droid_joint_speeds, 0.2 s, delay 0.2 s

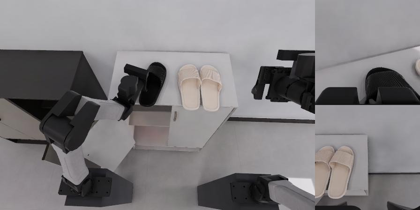R joints 8 66 73 -49 6 5, 298 -305 211, 74 0 -68, 0 -100 0, 73. L joints -27 112 50 52 -12 3, 476 129 43, 95 -26 -16, -28 -96 -9, 4. Camera -33 37 736, 46 3 -89, 4 -100 -1

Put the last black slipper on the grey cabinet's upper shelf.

[0.00, 0.00, 0.00, 0.00, 0.00, 0.00, 0.00, 0.02, -0.12, 0.00, 0.00, 0.05, 0.00, 1.00]
